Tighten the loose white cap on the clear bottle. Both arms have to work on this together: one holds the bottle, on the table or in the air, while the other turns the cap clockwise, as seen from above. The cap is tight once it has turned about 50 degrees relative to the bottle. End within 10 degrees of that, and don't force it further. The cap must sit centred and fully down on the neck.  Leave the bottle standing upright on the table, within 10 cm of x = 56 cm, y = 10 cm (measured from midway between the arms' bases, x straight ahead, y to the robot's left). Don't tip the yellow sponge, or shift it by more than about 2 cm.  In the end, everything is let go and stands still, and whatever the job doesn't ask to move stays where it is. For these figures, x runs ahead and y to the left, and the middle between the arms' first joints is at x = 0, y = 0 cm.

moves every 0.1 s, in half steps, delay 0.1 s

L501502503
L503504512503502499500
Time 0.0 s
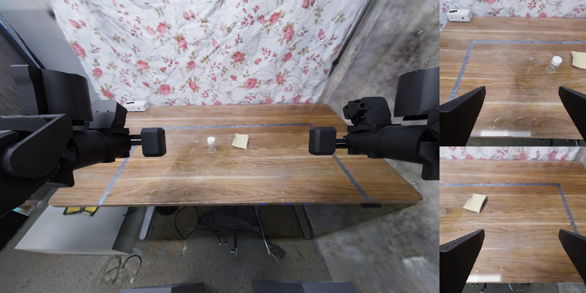C547 R570570318502565576600498500087 L442568317500563577600499502085

L507508526
L510514538505504498500
L516518550507508499500
L518522560510510498500
L521530566508510497500
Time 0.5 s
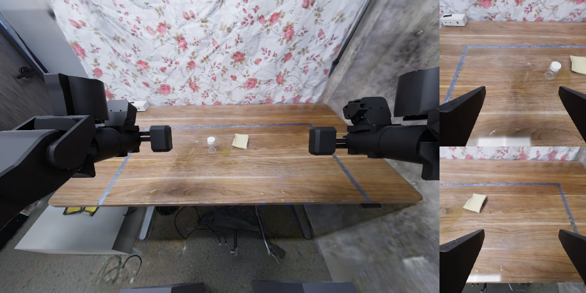C547 R570570318502565576600498500087 L444572326503560580600498498085

L526536570511510496500
L529540572512512497500
L532546571512514497500
L536550568513514495500
L537556565515514496500
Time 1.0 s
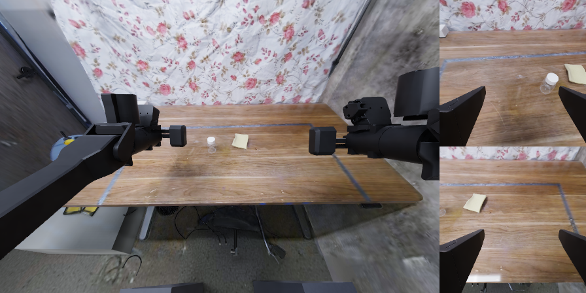C547 R570570318502565576600498500087 L451583343513552584599496488085

L538560559515516496500
L539560552514516498500
L541562544515516496500
L542562536517516497500
L542562527517516497500
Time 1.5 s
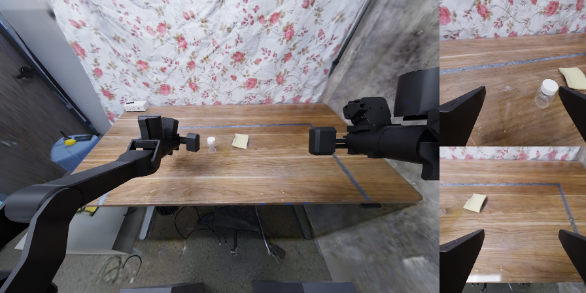C547 R570570318502565576600498500087 L461599357526540588597495474085

L540562519514516498500
L539560510514516498500
L536558504514514498500
L532552498514512498500
L529546494512512499500
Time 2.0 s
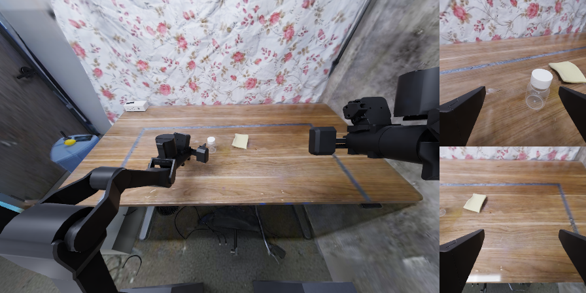C547 R570570318502565576600498500087 L470614360538528588592497462085

L525542490510512498500
L522534486510510498500
L520528487509508500500
L517524488506508501500
L511516492504506500500
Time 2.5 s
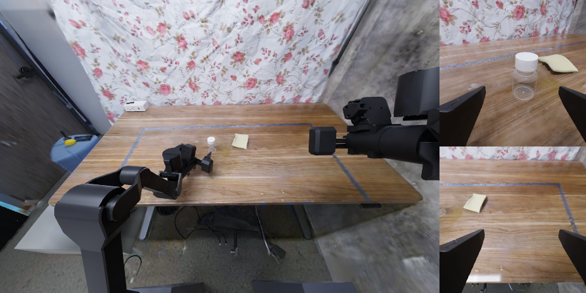C547 R570570318502565576600498500087 L476623357545520587589499454085

L505510494
L504504497
hold
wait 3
L506506510500500500489
L511510519500500500489
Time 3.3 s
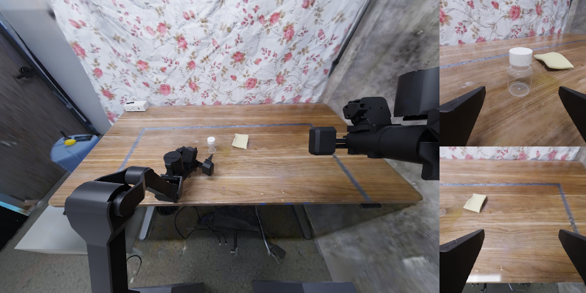C547 R570570318502565576600498500087 L477625356547519586588500452081

L513512524
L514514522
L508510515
L508508515
L509506518
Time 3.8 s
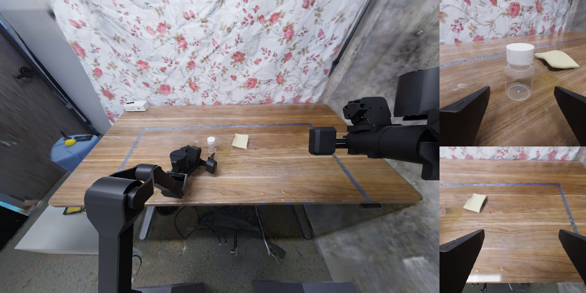C547 R570570318502565576600498500087 L480628361547519586588500452075

L511506519
L510506516
L508506515
L506506514
L504504511
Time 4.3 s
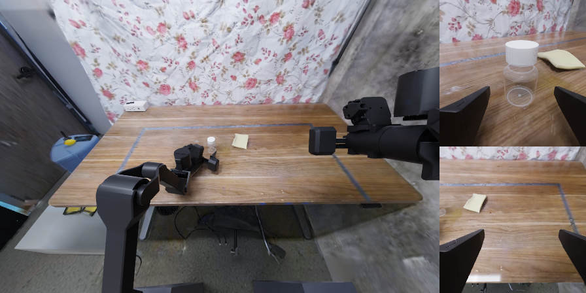C547 R570570318502565576600498500087 L483630365547519586588500452075

L505502509
L505502509
L506502510
L505502509
L505502509
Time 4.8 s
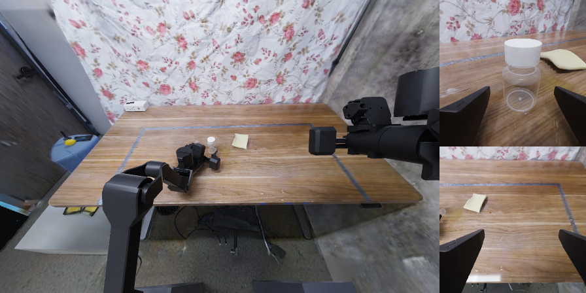C547 R570570318502565576600498500087 L484631367547519586588500452075

L505500509
L503502508
L503502508
L505502509
L505500509
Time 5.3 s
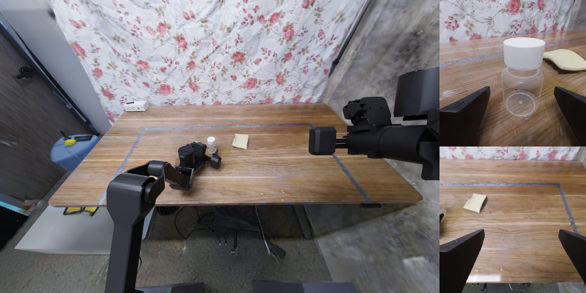C547 R570570318502565576600498500087 L485632369547519586588500452075

L505500509
L503502508
L503502508
L502500505
hold
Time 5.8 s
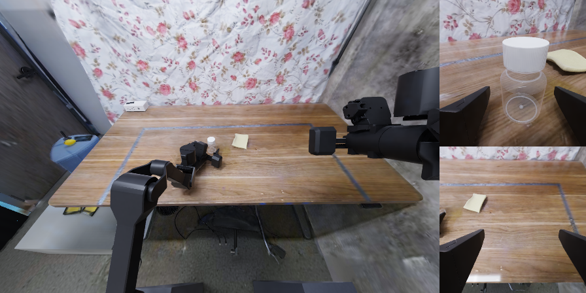C547 R570570318502565576600498500087 L486632371547519586588500452075

hold
hold
hold
L500500500500500500460
L500500500500500500460
L500500500500500500463
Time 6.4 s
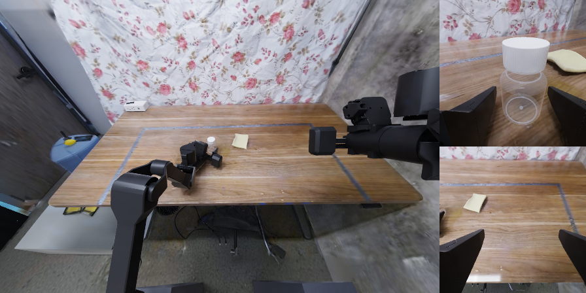C547 R570570318502565576600498500087 L486632371547519586588500452051

L500500500500500500481
L500500500500500500482
L500500500500500500482
L500500500500500500482
L501488498504500502490
L502476496508500506490
L503470495509502509490
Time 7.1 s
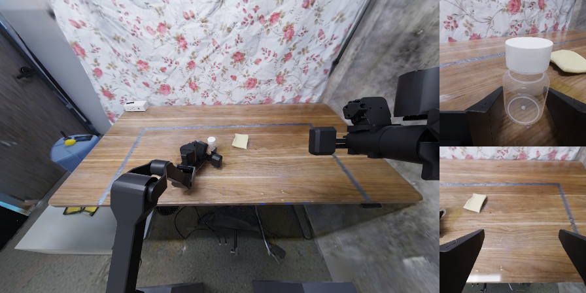C547 R570570318501565576600498500087 L486631371547519586588501452041

L502468496509502509490
L504480497506500505490
L504482493510500512490
L505476489518502518490
L505476489518502518490
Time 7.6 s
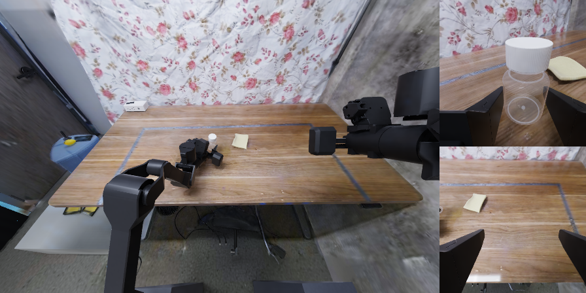C547 R570570318501565576600498500087 L487625370547516587587512452041

L508478488518502518490
L510478485518502518490
L507478486516500517490
L508480484516500517490
L511484481518502518490
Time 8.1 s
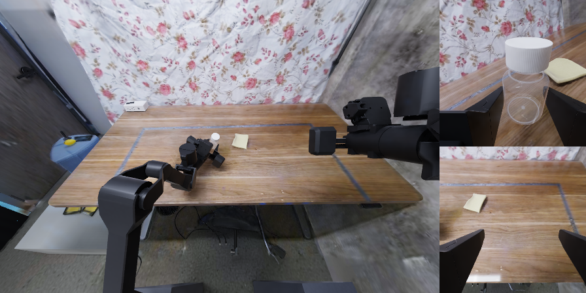C547 R570570318501565576600498500087 L489619367546509588582533453041

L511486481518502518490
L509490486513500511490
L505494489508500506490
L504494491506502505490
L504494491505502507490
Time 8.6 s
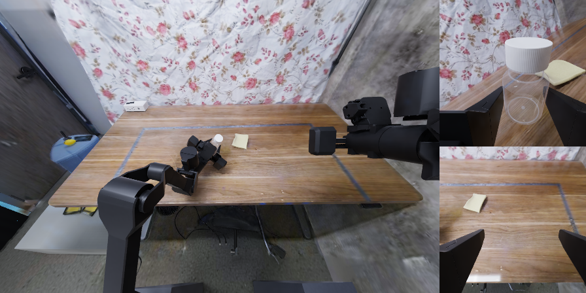C547 R570570318501565576600498500087 L491617364547504588577546457041

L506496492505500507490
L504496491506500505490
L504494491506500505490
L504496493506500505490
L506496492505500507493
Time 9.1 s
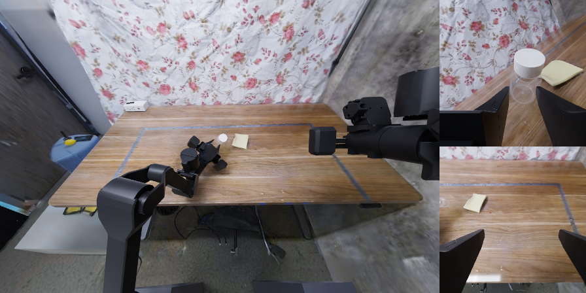C547 R570570318501565576600498500087 L492615362547502588574553459010

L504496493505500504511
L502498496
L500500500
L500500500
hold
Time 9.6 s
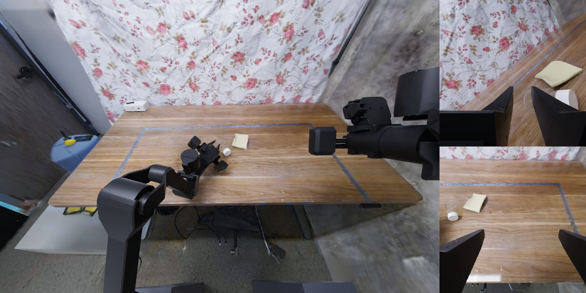C547 R570570318501565576600498500087 L492615361547501588573556460020

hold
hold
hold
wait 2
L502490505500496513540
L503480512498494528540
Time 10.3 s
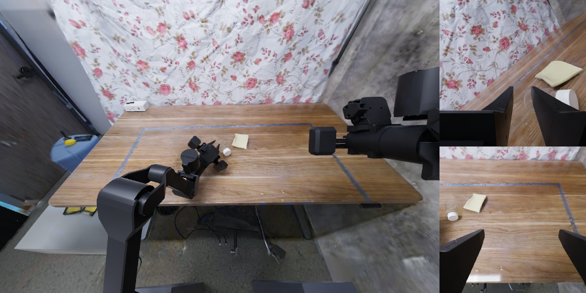C547 R570570318501565576600498500087 L492615361547502588573556460028

L504482511498494526531
L506488514498496528510
L509494518495496533500
L511492519496496540500
L509494518496496540500
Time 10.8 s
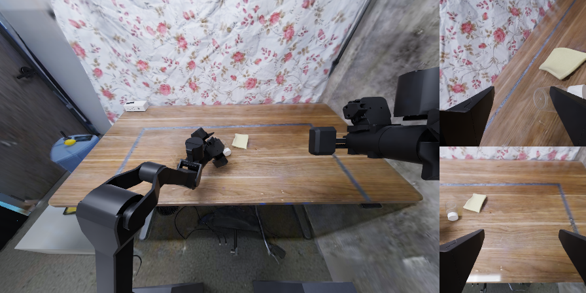C547 R570570318501565576600498500087 L494612365541518589553575460064

L508498515496498540500
L509500513496500540500
L510500512496502540500
L510500512494502539500
L506504510494502539500
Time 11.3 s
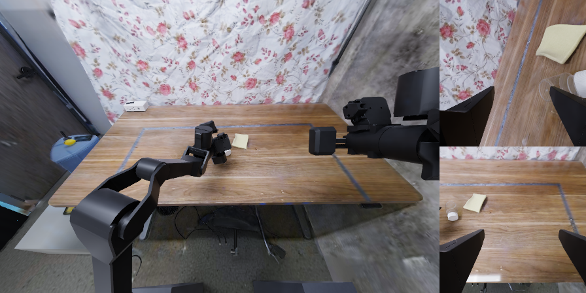C547 R570570318501565576600498500087 L496612368533534588528586457064

L507504508494504539500
L509506504494506539500
L509506504492508539500
L507506504492508539500
L508510502492508539500
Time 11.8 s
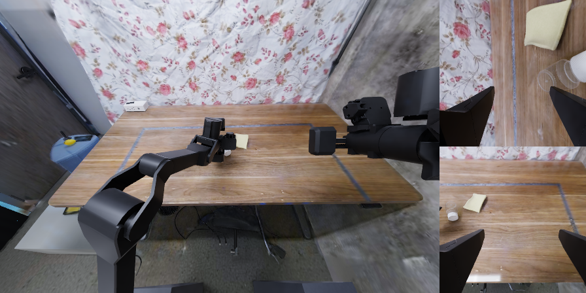C547 R570570318501565576600498500087 L498613369524549584495587451064

L506510501492510539500
L504510500492512539500
L504510500492512539500
L505510498492512539500
L504512495491512538500
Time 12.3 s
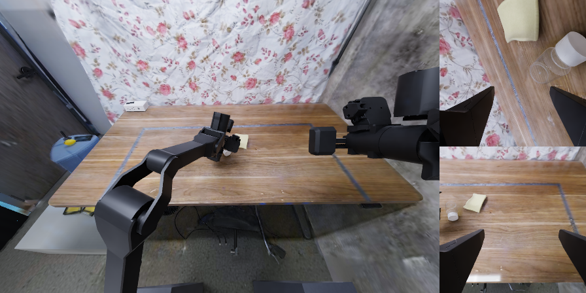C547 R570570318501565576600498500087 L499615369514561578462576447064

L504512495491514538500
L504512497491514536500
L503514495490516535500
L503512495491516533500
L501514494491514531500
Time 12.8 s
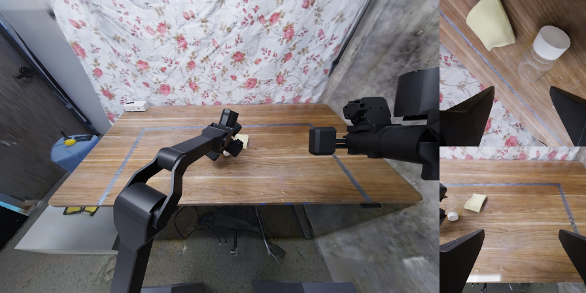C547 R570570318501565576600498500087 L499619368503571570432553449064

L502508496493510523500
L502506496493508519500
L502508496494508517500
L501510498495510520500
L501508498494510517500
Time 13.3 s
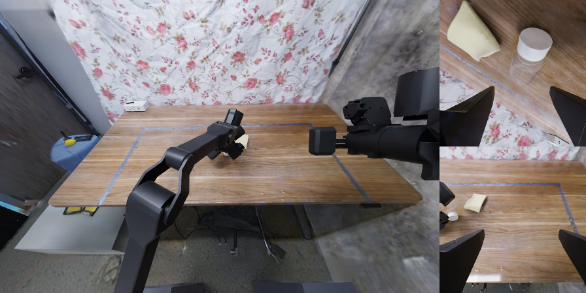C547 R570570318501565576600498500087 L499621367495575566420536453064

L500508500496508513500
L500508500497506510500
L502510501497504510500
L503510499496506509500
L503508499495506511500
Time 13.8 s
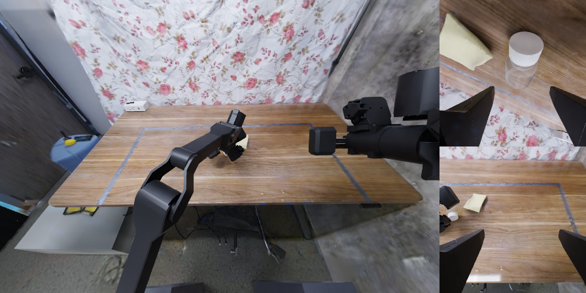C547 R570570318501565576600498500087 L499623367492577564414527456064

L502510501497506512500
L502508501497504510500
L500506500
hold
hold
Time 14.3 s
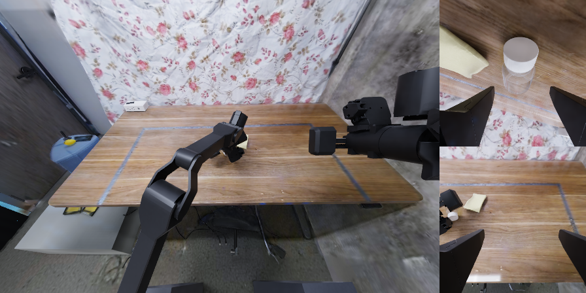C547 R570570318501565576600498500087 L499625366489578562411520459064

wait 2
L502506505501502498496
L501514512
L500518513
L501516512497500501500
L502512510
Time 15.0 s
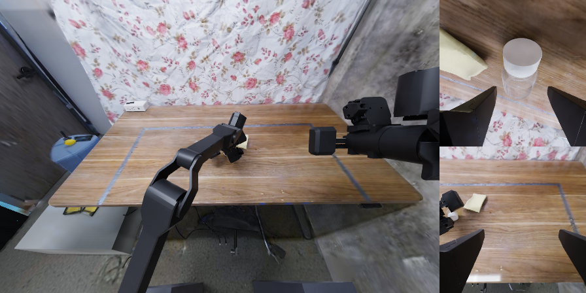C547 R570570318501565576600498500087 L499627368490578562411521459059

L503510508
L502510505498502499500
L499510506
L501508507
L501508507
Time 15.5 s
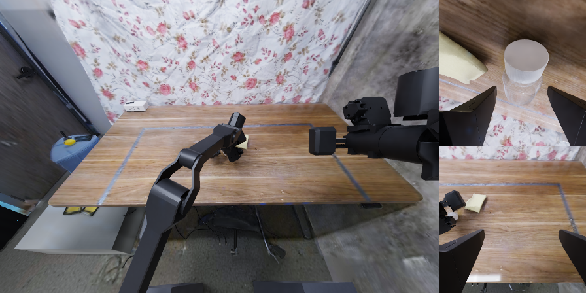C547 R570570318501565576600498500087 L499630370490579561411521459059

L500510504
L500508504
L499510506
L501510507
L502508505
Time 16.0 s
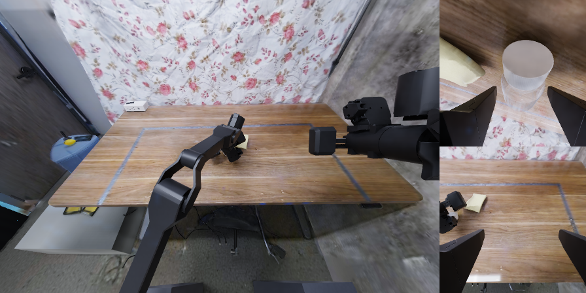C547 R570570318501565576600498500087 L499632372490579561411521459059

L500508504498502499500
L500506504
L502508505
L502508505
L500504504
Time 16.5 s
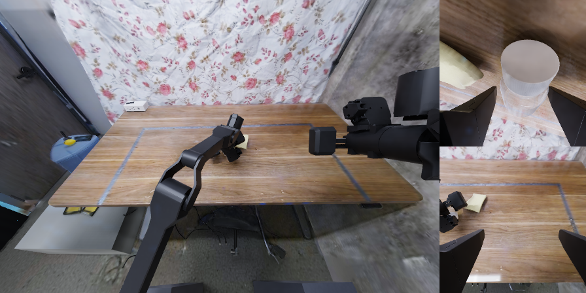C547 R570570318501565576600498500087 L499633373491579561411521460059

hold
hold
hold
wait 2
L500502500500500500463
L503500499500502500463
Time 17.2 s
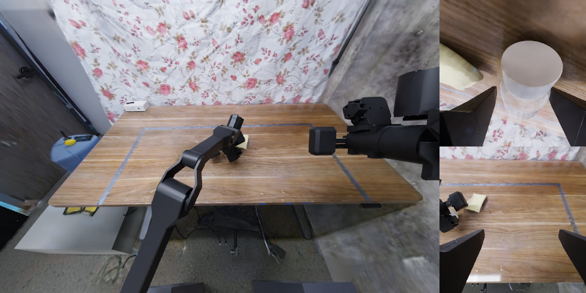C547 R570570318501565576600498500087 L499634373491579560411521460052

L500500500500500500476
L498502499500500500482
L500502500500500500482
L501500498500500500482
L500488500503500499490
